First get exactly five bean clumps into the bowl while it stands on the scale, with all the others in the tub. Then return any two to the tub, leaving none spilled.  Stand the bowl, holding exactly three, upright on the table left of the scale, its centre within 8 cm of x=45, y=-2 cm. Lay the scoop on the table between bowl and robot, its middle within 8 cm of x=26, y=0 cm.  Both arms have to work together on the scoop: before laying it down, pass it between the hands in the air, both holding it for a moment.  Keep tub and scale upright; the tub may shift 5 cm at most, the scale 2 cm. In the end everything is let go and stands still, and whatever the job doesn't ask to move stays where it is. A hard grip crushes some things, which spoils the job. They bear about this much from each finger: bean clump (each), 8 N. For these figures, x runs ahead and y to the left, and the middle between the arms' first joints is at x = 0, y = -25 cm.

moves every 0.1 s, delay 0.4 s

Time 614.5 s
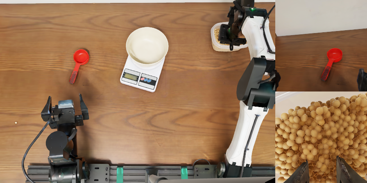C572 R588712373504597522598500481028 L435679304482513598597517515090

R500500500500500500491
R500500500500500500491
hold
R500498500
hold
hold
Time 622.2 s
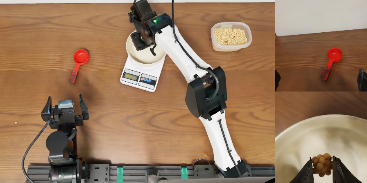C572 R499701367483593533590501544020 L435679304482513598597517515090

R502531494494499497500
R502527494495499497500
R501517496497499498500
R500504499
R498497501
R499496501
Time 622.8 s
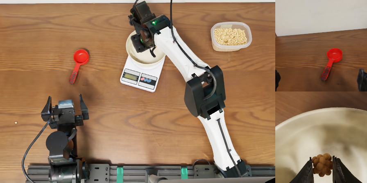C572 R500706366484594530590501544020 L435679304482513598597517515090

R499496501
R499497501
R499497501
R499497501
R499497501
R500497501
R500497501
R500497501
R500497501
R499497501
R500497501
R500497501
R500497501
R500497501
R500497501501501500508
R500497501500501500508
R500497501
R500499500
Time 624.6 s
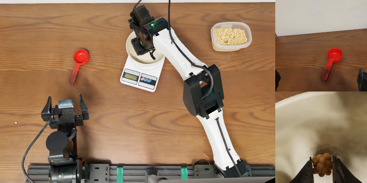C572 R500710366485595528589500545020 L435679304482513598597517515090

R501504498
R501505497
R501495499501500500500
R500484501503500501500
R499471501505500503500
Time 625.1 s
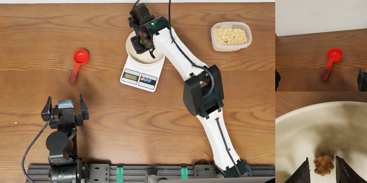C572 R500708367485594530589500545027 L435679304482513598597517515090

R499457503508500504500
R502438501509500505500
R506425500509500505500
R520434501507502503500
R531447506507504503500
R539461506504505501500
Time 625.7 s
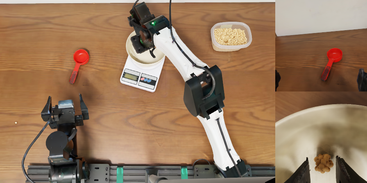C572 R500704367484594531589500545027 L435679304482513598597517515090

R549477506501507499500
R552489505499507499500
R551496502499506498500
R550495502499505498500
R549492504501505499500
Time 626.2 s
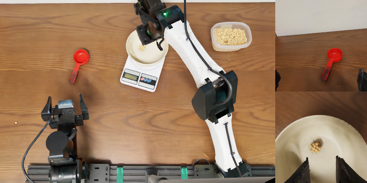C572 R504687366482591537590500543027 L435679304482513598597517515090

R548490504501505499500
R549491504501505499500
R549492503501505499500
R549493502500505499500
R548493503501505499500
